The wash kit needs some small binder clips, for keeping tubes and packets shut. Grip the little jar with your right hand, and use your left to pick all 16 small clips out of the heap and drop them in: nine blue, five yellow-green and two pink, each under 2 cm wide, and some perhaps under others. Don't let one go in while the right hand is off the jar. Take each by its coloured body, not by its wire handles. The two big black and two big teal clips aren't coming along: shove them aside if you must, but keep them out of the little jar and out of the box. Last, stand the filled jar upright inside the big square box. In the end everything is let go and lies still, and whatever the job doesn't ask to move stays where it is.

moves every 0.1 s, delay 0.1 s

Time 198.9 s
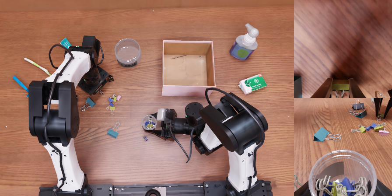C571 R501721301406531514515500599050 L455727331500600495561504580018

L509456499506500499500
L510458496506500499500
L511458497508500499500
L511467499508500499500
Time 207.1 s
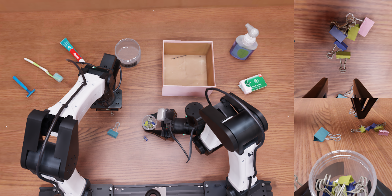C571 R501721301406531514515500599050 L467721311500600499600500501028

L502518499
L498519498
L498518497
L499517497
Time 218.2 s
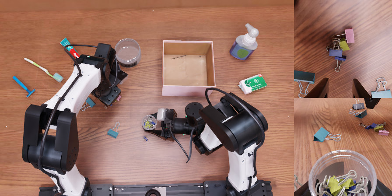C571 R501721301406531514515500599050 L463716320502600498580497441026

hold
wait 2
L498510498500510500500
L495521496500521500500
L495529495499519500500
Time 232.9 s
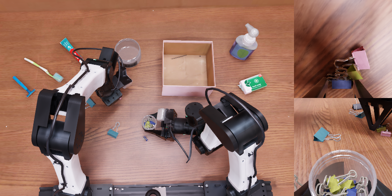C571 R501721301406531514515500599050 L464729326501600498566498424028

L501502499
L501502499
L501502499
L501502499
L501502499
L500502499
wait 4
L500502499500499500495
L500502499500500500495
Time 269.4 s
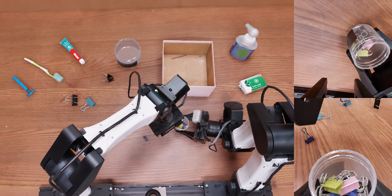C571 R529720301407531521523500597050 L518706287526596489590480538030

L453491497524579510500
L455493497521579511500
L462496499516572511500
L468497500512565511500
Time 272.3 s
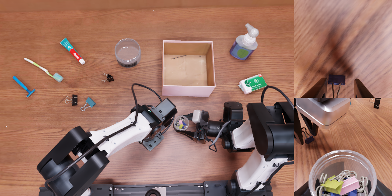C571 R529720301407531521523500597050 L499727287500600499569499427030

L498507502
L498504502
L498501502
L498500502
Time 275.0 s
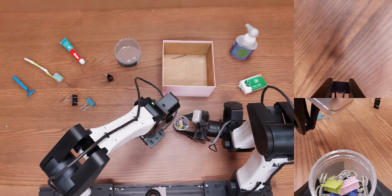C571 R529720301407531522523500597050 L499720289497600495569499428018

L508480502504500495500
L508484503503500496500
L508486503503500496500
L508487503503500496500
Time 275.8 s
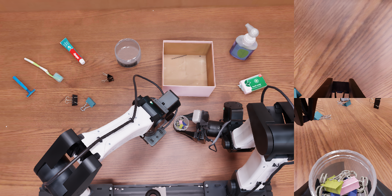C571 R529720301407531522523500597050 L500716290500600499569499428018

L502497499
hold
hold
hold
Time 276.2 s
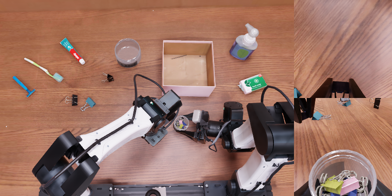C571 R529720301407531522523500597050 L501715289501600499569499428018

hold
hold
L504497501498486496500
L508493503497473492500
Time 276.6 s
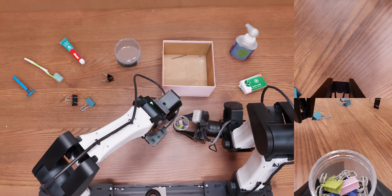C571 R529720301407531522523500597050 L501715289501600499571499430018

L515488506494456488500
L520485509491445486500
L527486513486436484500
L532488514482431483500
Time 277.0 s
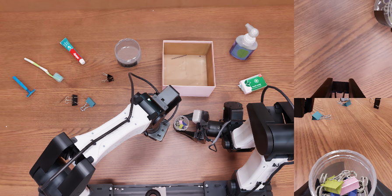C571 R529720301407531522523500597050 L508710290517599497596483478018

L536492515476429484500
L537498513471429485500
L537506511468434487500
L536510508465438489500
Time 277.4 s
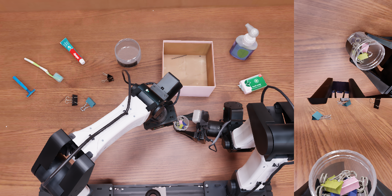C571 R529720301407531522523500597050 L521706294535594496587469538018

L533512505469450492500
L531514503473461494500
L524515500481475497500
L520515497487486499500
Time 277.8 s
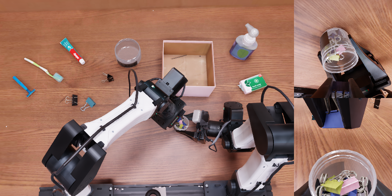C571 R529720301407531522523500597050 L532707296546589493558476577018

L513517496492493500500
L508520498495497500500
L503519498495498501500
L499519496495499502500
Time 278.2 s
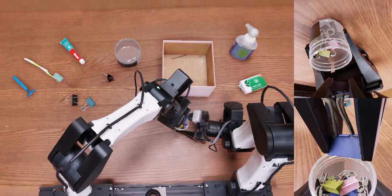C571 R529720301407531522523500597050 L535708296548588493553477581018

L498518496495500502500
L499517496495500502500
L499517495496501502500
L499517496496501502500
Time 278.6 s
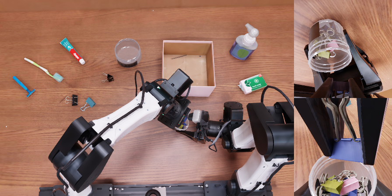C571 R529720301407531522523500597050 L535709296547588492553478582018

L498513496496501501500
L498509496
L498505497
L498503499
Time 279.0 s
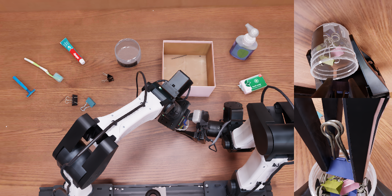C571 R529720301407531522523500597050 L535711295547588489554481582018

L498502500
L498502501
L499501501
hold
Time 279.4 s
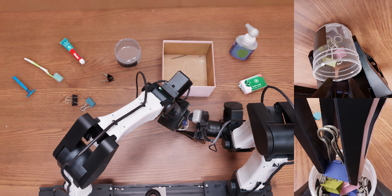C571 R529720301407531522523500597050 L535712295546588489554482582018

hold
hold
L500499500501500500514
L500499500501500500511
L500500501501500500505
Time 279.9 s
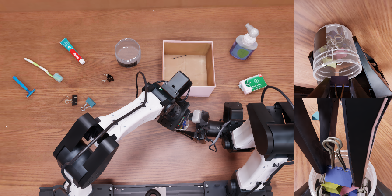C571 R529720301407531522523500597050 L535712295547588489554482582029

hold
hold
hold
hold
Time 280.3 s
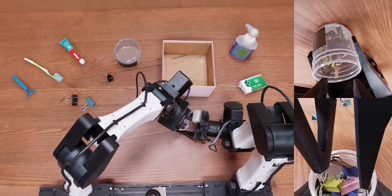C571 R529720301407531522523500597050 L535712295547588489554482582029

L491492502
L483485503
L466478504
L454470506503501499500
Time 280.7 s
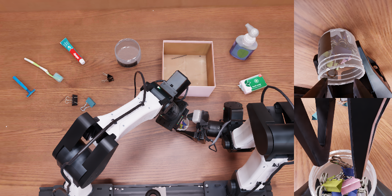C571 R529720301407531522523500597050 L528711295544589488554485583029

L442468507506505500500
L435470506509510502500
L426476505511515504500
L419480506514519506500
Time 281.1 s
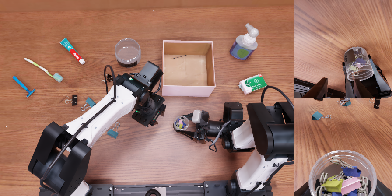C571 R529720301407531522523500597050 L508704296540591488557486581029

L413484507515522508500
L410487507516525510500
L409490506516527512500
L409492504515528514500
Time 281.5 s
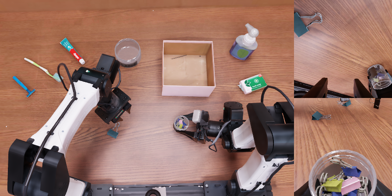C571 R529720301407531522523500597050 L477701298530595491570484570029

L412493502513529515500
L415494501511529516500
L424494499509529516500
L430493499508527515500
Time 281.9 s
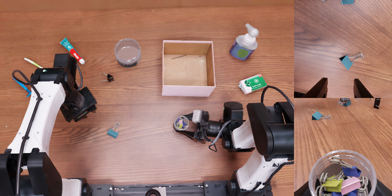C571 R529720301407531522523500597050 L449701299516599496585488552029

L444492499507525514500
L453491500506522513500
L472490500505516510500
L484490502504510507500
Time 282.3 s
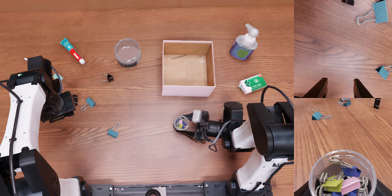C571 R529720301407531522523500597050 L433701298506600496594496534029

L492490502504506504500
L494491503504503503500
L495491503504501503500
L495491503504500503500
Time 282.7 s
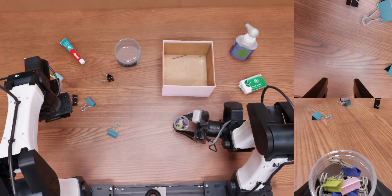C571 R529720301407531522523500597050 L432701298504600497596497528029

L496492503503499502500
L497495503
L498497503
L499497503
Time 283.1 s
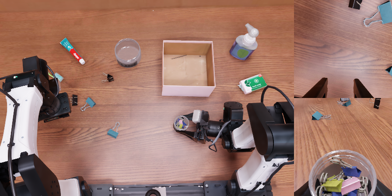C571 R529720301407531522523500597050 L431700298502600498596498529029

L500497502
L500498501
hold
hold
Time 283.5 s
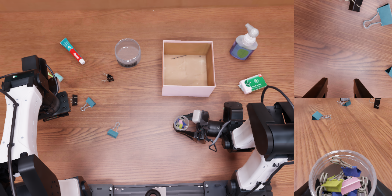C571 R529720301407531522523500597050 L431699299502600499596498529029

hold
R500500500500500500529
R500500500500500500529
R500500500500500500515
hold
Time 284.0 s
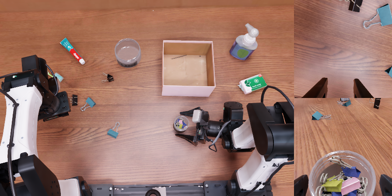C571 R529720301407531522523500597078 L431699299502600499596498529029

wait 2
R500498499497500490500
R500496499495500479500
R501487509502499467500
R502485517506498459500
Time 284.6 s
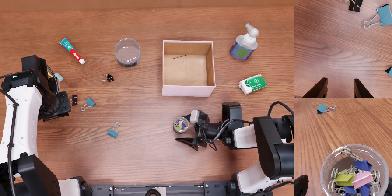C571 R529720297413548513522514597078 L431699299502600499596498529029

R505495518505498454500
R508504518503500451500
R511511517501501454500
R513512516501503457500
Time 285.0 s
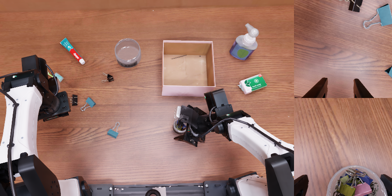C571 R528720297446584504518507598078 L431699299502600499596498529029

R512510515502505471500
R511506513504505483500
R509503510503505491500
R505501506502503494500
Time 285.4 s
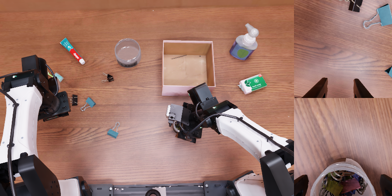C571 R531722300462592507521502598078 L431699299502600499596498529029

R502499505501503496500
R500498504501502497500
R499499503500502498495
R500500501500501499495
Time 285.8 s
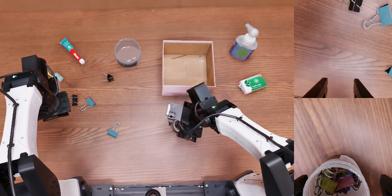C571 R531722301465593508522500597076 L431699299502600499596498529029

R500500500500501500490
R500500500500500500490
R500500500500500500490
R499500500500499500490
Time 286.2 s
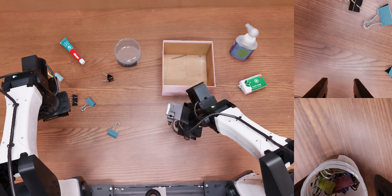C571 R531722301465594508523500597062 L431699299502600499596498529029

R499499500500499500490
R500499500500500500490
R500500500500500500490
R500500500500500500490
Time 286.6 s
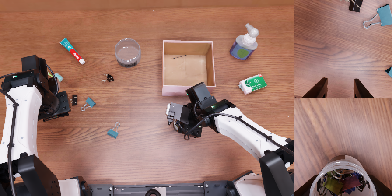C571 R531722301466594508523500597049 L431699299502600499596498529029

R500500500500500500490
R500500500500500501495
R500500500500500500495
R500500500500500500495
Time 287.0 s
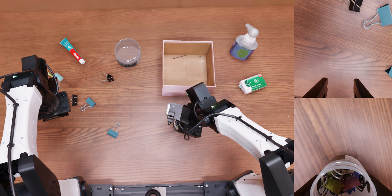C571 R531722301466594508523500597049 L431699299502600499596498529029

R500500500500500500505
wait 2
R497492504
R494484508
R494474510
R495469508
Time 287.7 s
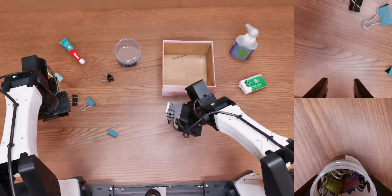C571 R530718302466594507523501597049 L431699299502600499596498529029

R498457509501509500500
R499444513501518499500
R501432528502530498500
R503429539502538497500
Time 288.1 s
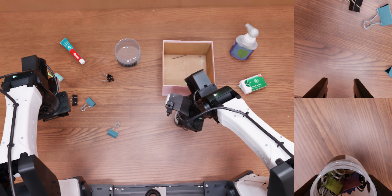C571 R530703305471595507535504593049 L431699299502600499596498529029

R508439556502546496500
R513454569501552496500
R518476577501555496500
R522488579502557497500
